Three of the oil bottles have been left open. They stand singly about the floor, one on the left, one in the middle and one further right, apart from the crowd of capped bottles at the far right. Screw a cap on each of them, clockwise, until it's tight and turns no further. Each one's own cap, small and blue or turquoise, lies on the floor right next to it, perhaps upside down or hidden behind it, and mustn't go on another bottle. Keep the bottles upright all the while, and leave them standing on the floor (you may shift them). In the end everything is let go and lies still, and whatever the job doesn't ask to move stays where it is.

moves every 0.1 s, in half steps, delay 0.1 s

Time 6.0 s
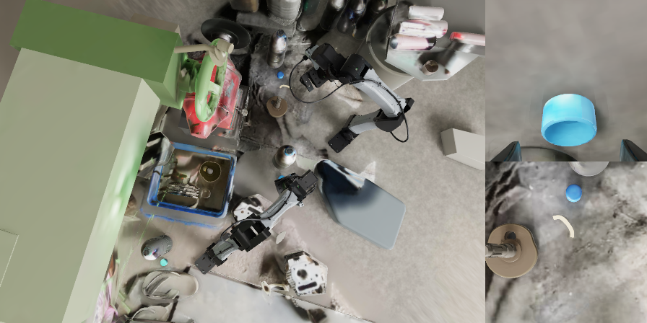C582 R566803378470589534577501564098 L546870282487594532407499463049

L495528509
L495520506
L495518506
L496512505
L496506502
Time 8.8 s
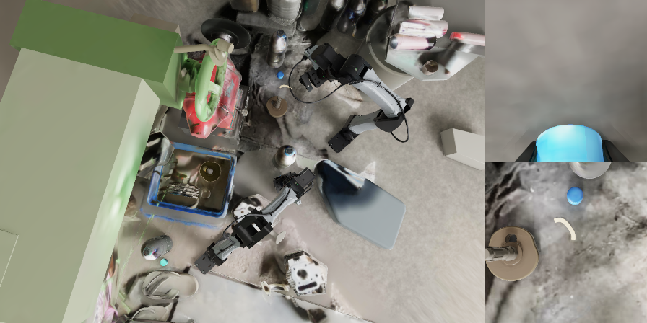C582 R564803377466588535576504565098 L544876284485594530407497463030

R442456383489474573500 L541344471518472441500
R446452364481468579500 L523310477524460417500
R450456359475464577500 L492310481522454408500
R455464360472460572500 L459336488516450406500
R459470361468458567500 L438356502512448407500
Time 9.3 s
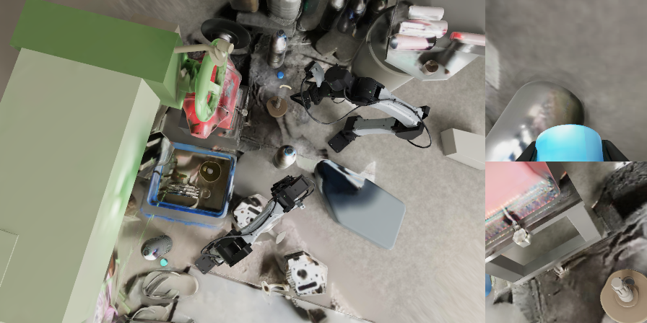C582 R550795356421557521549540578098 L544850279514590542422536449030

R471476371468458557460 L438366515512450407500
R480482383470460548460 L447366519514456404500
R488486405475466539474 L457368530515460403500
R493490421479470530493 L463372534515464403500
R498496438484476520500 L473378550515468400500
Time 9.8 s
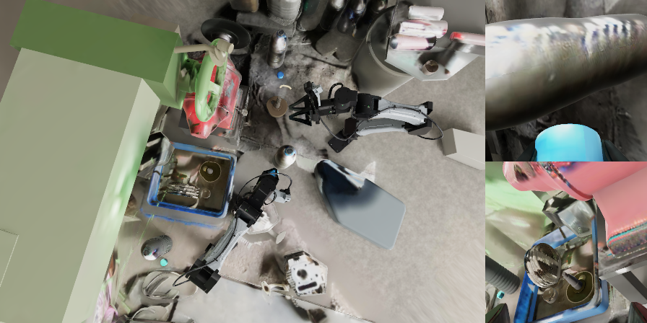C582 R543789334403521491506563578055 L531823288545561565477579443030

R499496449488480516500 L480384561513472399500
R503496467490486510500 L490400574509480398500
R506494479493492505500 L499412583506488398500
R507492488495494503500 L513446591500498406500
R507490491496496505500 L520470592496504411500
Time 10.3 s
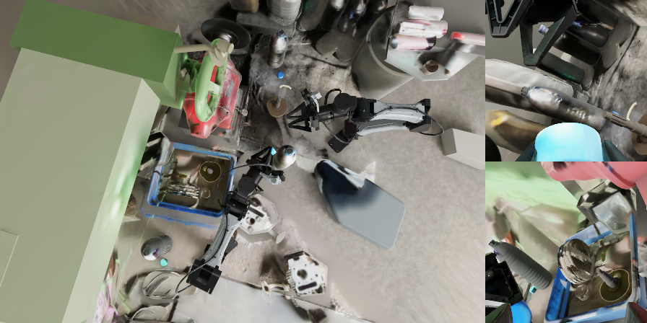C582 R542790327403513482495567574053 L528798306556508583543583463030

R507490491498496503500 L522476576496508421500
R506490492 L519466563499510430500
R506490492 L513448551503508444500
R506490492 L508438542506506454500
R506490492 L501446524505504468500
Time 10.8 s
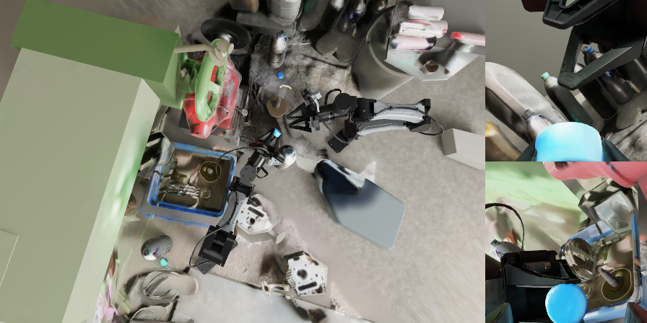C582 R542790327403513481495568573053 L532798321556482581573558463030

R506490492 L497454513503502480500
R506490492 L495456506505502487500
R506490492 L493454505507500491500
R504492495 L495458503507500491500
R501496496 L493458505506500492500
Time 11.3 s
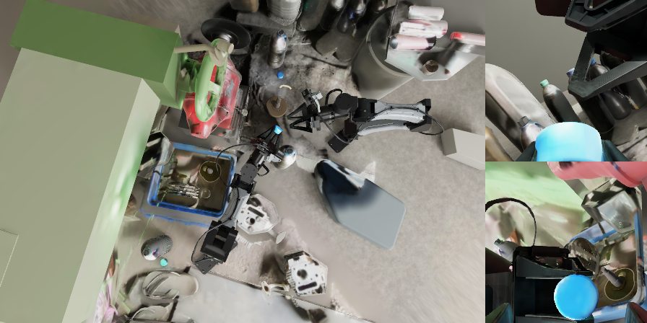C582 R542789326403512480494568573053 L533797323555479580576552461030

R500496497 L495458503508500493500
R501496498 L493458505508500493500
L495460503508500493500
R500496500 L495458503508500493500
L495460503508500493500
L495458503508500493500
R500496500 L495460503508500493500
L495458503508500493500
L496460505508500493500
L496458505508500493500
L495460503508500493500
L495458503508500493500
L496460505508500493500
L496460505508500493500
L495460503508500493500
L495460503508500493500
L495460503508500493500
L495460503508500493500
L495458503508500493500
L496466502507500495500
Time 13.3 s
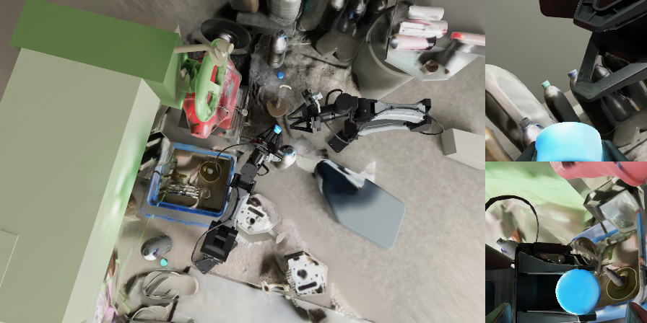C582 R543789326403512480493568573053 L533795323555477580577551462030

L497476500504500495500
L500482500
L500482500
R480508497 L500482500
R459520494498502503500 L498484499
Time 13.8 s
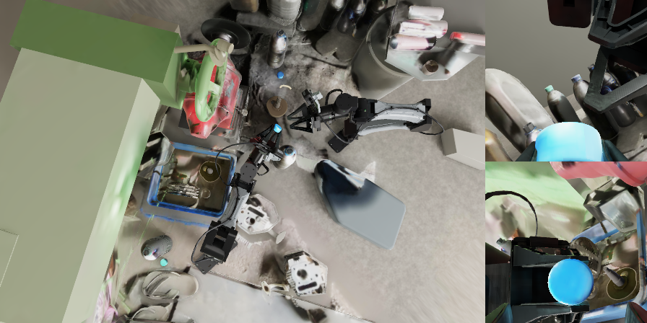C582 R542788326403511480492568573053 L532794324555476580578550462030

R453530489 L498484499
R451556492496502492500 L498486499
R458556498497504490500 L498488499
R467546500497506490500 L498488499
R476540499498504493500 L498488499
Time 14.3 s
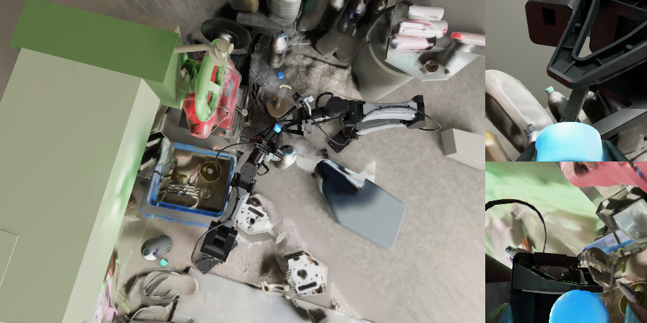C582 R534790323403506478488569572053 L532793324555475580578550462030

R480532500499504494500 L498490499
R486534502501504493500 L498490499
R492534504501504493500 L498490499
R498526503499504494500 L498490499
R502522501499502494500 L500490500
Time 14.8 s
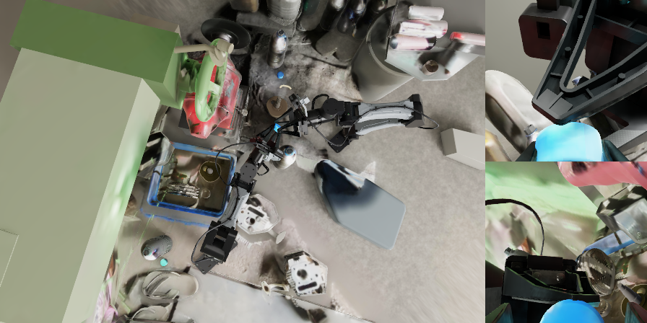C582 R531791322403505478487569571053 L532793324554475580578550462030

R502522501499502494500 L498492499
R502522501499502494500 L498494499
R502522501499502494500 L498496499
R502522501501502496500
R502522501502502494500
R502522501502502494500
R502520501501502496500 L498496499
R502520501501502496500
R502520501502502494500
R502522501502502494500
R500520503501502496500
R500520503501502496500
R502522501502502494500
R502520501502502494500
R502520501501502496500
R502520501
R500520503502502494500
R502520501502502494500
R502520501501502496500
R502520501501502496500
R502520501502502494500
R500520503502502494500
R502520501
R502520501501502496500
R500520503501502496500
R502532501502502494500
R503542502502502494500
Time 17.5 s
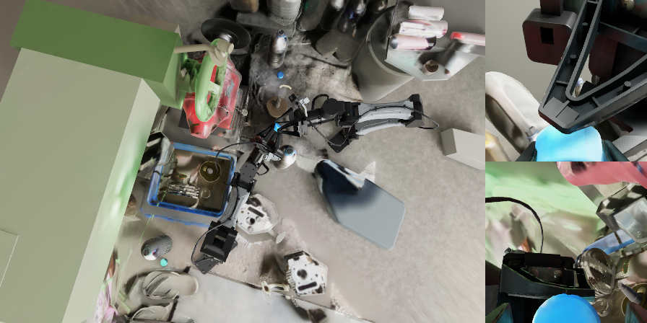C582 R531791322403505478488570571053 L532792324554475580578550463030

R502540504501502496500
R502530501
R502510501
R502498501
hold
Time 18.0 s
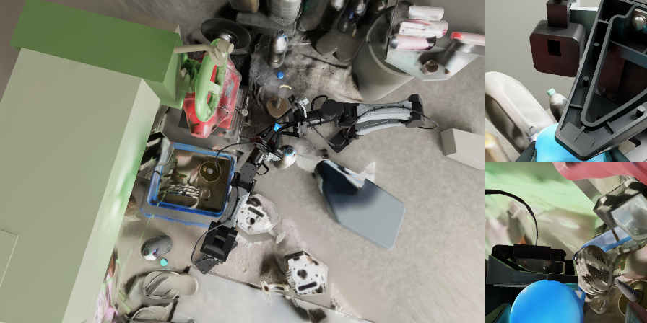C582 R531794322403506478488570571053 L532792324554475580578550463030

R502494501
R500488503
R500488503
R500488500
R502488501
R500488503
R500490503
R500490503
R500490503
R500490503
R500490503
R500490503
R500490503
R500494503
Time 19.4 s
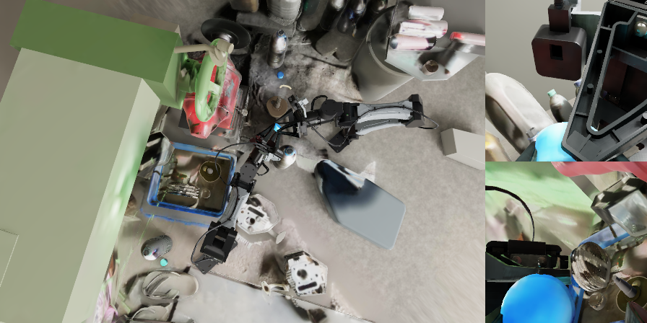C582 R532794322403507478489570571053 L532792324554474580578550463030

hold
hold
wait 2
R500498500501502498495
R500498500501502498495
R500498500502502501490
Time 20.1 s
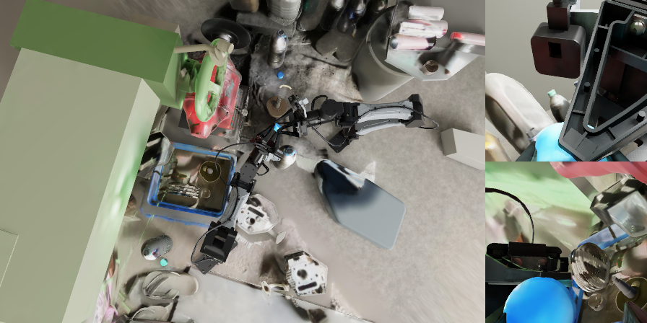C582 R532794323403508478490570571050 L532792324554474580578550463030

R499500502502502501490
R500502503500502500490
R498506506501502498490
R499508507501504498490
R498508509501504498490
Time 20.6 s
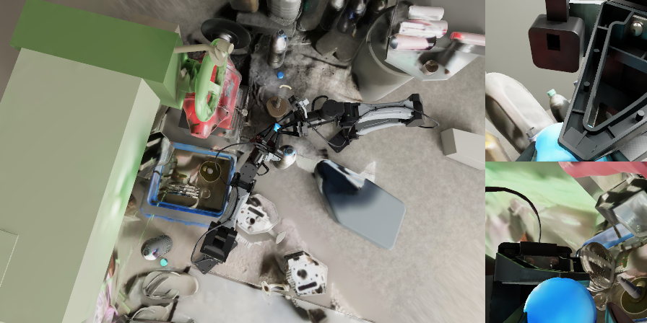C582 R532793321403507477488570570033 L532792324554474580578550463030

R497512510501506498490
R497512513501506498490
R497512513501506498495
R497512513501506498495
R497512510501504498495
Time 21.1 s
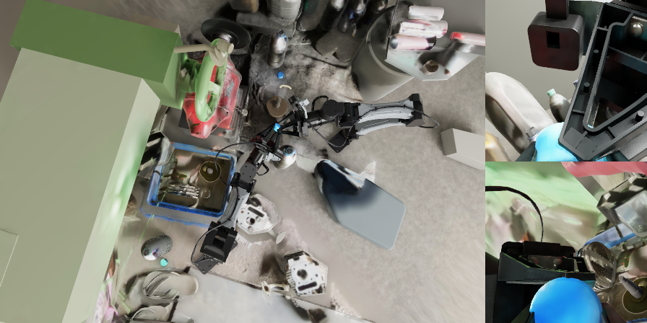C582 R532792321403507476488570570029 L532792324554474580578550463030

R497512510501504498505
R497512510
R497512510
R497512510
R497512510
R497512510
R498512509
R498512509
R498512509
R498512509
R498512509
R498512509
R498512509
R498512509
R499510507
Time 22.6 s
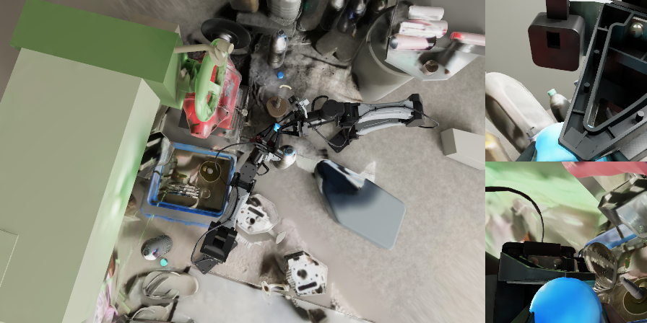C582 R532792321403506476487570570029 L532792324554474580578550463030

R499510507
R499510507501504496516
R499510507501504496516
R499508504500504497510
R500506497 L503504500
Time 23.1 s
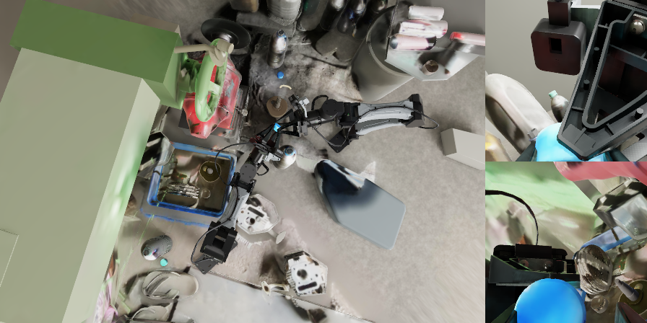C582 R532793322403507478489570571044 L532791324554474580579550463030

R500506497 L503504500
R500506497 L503504500
R500500500 L503504500
R499494502 L503504500
R498486503 L503504500
R496480505 L503504500
R498476503
R498478503
R498476503
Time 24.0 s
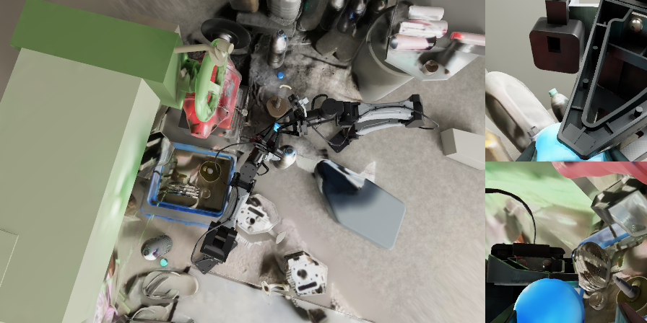C582 R532793323403508478490570571044 L532792324554474580579550463029

R498478503
R498478503
R498478503
R498478503
R498478503
R498478503
R496478502
R498484499
R501492493
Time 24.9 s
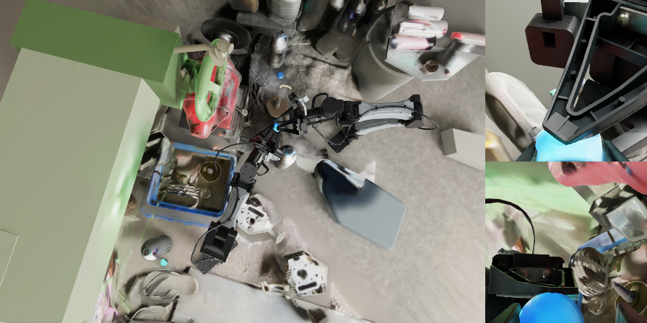C582 R531791324402508480491570571044 L532792324554474580579550464029

R500494490
R500494490
R500494490
R500496490
R500496490
R502496491
R503496490
R501496488
R502496491
R500496490
R501496488
R501496488
R502496491
R502496491
R503496490
R501496488500496500495
R501496488500496500495
R502496491500496500490
R502498491500496500490
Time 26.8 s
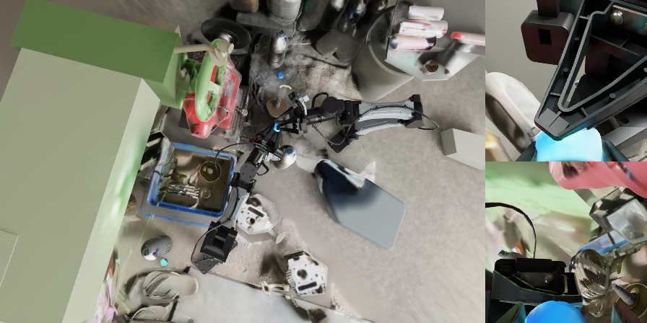C582 R531791324402508480491570571039 L532792324554474580579550463029

R501500493500498500490
R501502496500498500490
R500504497500500500490
R500504497501500498490
R500504497501500498495
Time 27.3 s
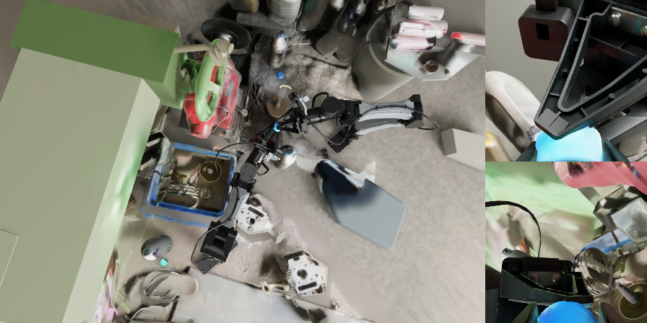C582 R531790324403507478489570571029 L532792324554474580579550463029

R500504497500500500495
R500504497500500500495
R500504497501500498505
R500504497
R500502497
R500502497
R500502497
R500504497
R500504497
R500502497
R500504497
R500504497
R500504497
R500504497
R500504497
R500504497
R500504497
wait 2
R500502500500500500490 L500500500500500500523
L500500500500500500523
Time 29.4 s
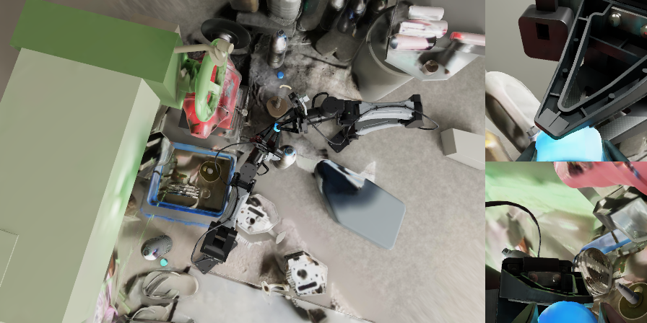C582 R531790324403508479490570571029 L532792324554474580579550463034

L500502500500500500513
R503500490499494502490 L499504502
R503500487499492502490 L498504503
R503500487499492502490 L498506503
R513510470529472489490 L498506503
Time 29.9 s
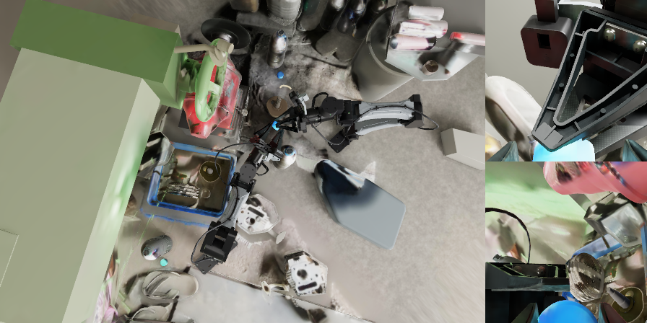C582 R531791325402508482493569572029 L532791323555473579578550463051

R525520456557452479490 L498506503
R530500445572434483490 L498506503
R534486440576424491490 L496502505
R538490438572416496490 L479514488492494497500
R541494438568410497490 L457526474487492495500
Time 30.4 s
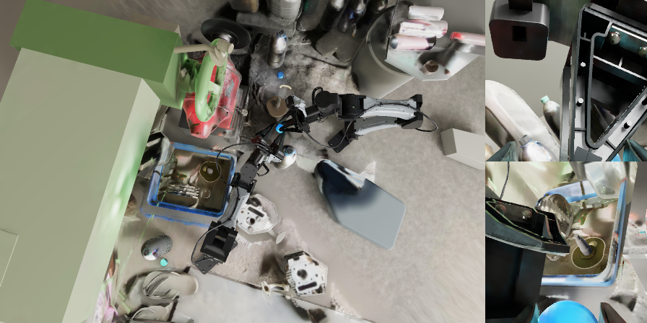C582 R535795323412538470488542590029 L535792322558474577576551460052

R544490443563404501490 L440522440468488483540
R543470448557400509490 L435500411455488473540
R538466458549400515490 L471506394443492466525
R534474463545400515490 L509520391437496463507
R526488464536404513490 L535558416437498471500
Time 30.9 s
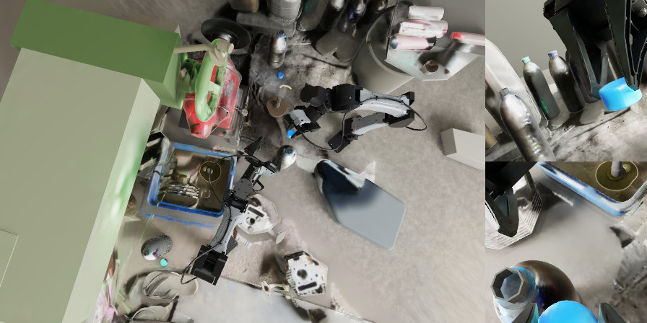C582 R545799316445568452444513582029 L529797306556491582580533449096

R517496465529406512490 L532582443439492480500
R508504463517420511490 L518578471450488486500
R500506462507434511490 L513566480459486491500
R500498464499456512490 L507546488469488494500
R501490470493472509490 L506540489475490496500
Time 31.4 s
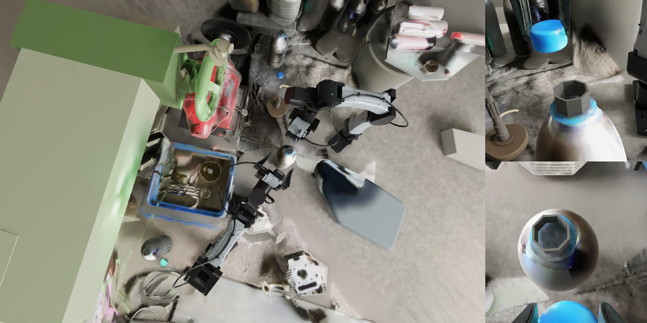C582 R548802314473580447413503549029 L537810294557515581581507442098

R501484476489484507490 L500522497485490496500
R501484476488490506490 L497514500490492497500
R500486474488494503490 L496510502494492498500
R501486476486494502490 L496510502496494499500
R500486477486496502490 L496508502496494499500
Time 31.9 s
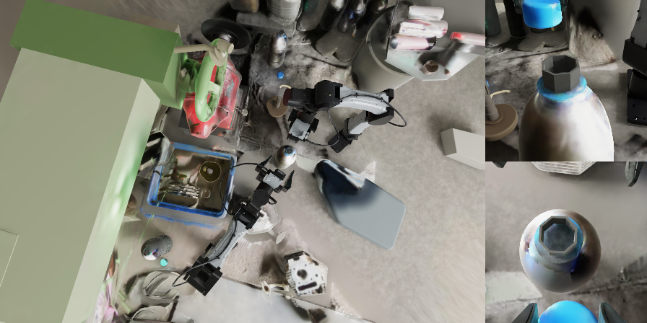C582 R549802314475581447410500543029 L538813293556519581582501443098

R500486477486496502490 L496508502496496502500
R500486477486496502490 L496508502496496502500
R500486477486496502490 L498508503
R500486477486496502490 L498508503
R500486477486496502490 L496506502
R500486477486496502490 L498508503
R499486479487496500490 L498508503
R501490483489498501490 L498506503
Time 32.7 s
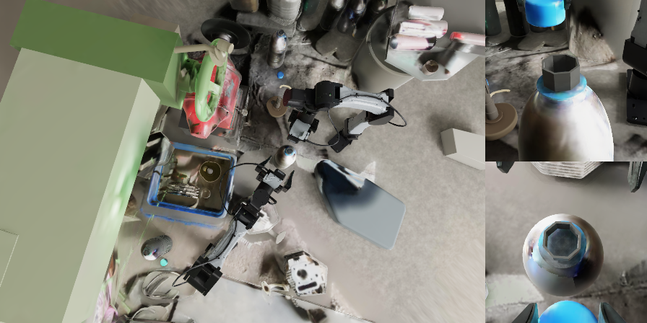C582 R549802312475580445409500542029 L538813293556519581582501443098

R499492489492498501490 L498508503
R501496493 L498506503
R501498493 L498508503
R501498496 L498506503
R501498496 L496506502
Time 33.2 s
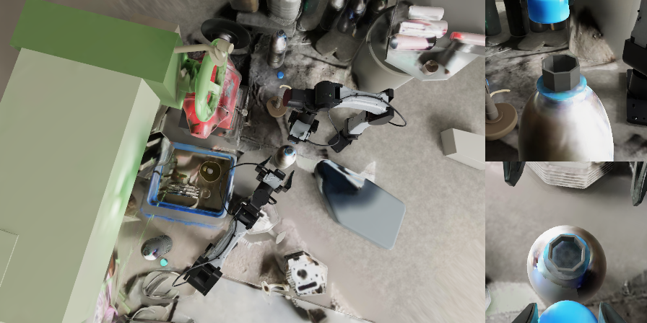C582 R549801311475578442409501541029 L538813293556519581582501443098

R501498496 L496508502
R501498496 L498508503
R501498496 L498506503
R501498496 L498506503
L498506503
L498506503
L498506503
L498504503
hold
